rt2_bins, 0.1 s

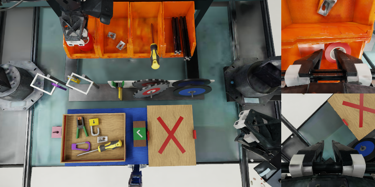R -209 -285 241, -20 17 -96, 66 76 0, 20. L 149 173 164, 0 0 -100, -100 0 0, 26. Camera -147 -6 682, 16 -2 -99, -2 -100 2

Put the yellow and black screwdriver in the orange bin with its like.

0 128 128 128 128 128 128 173 128 127 133 126 127 127 141
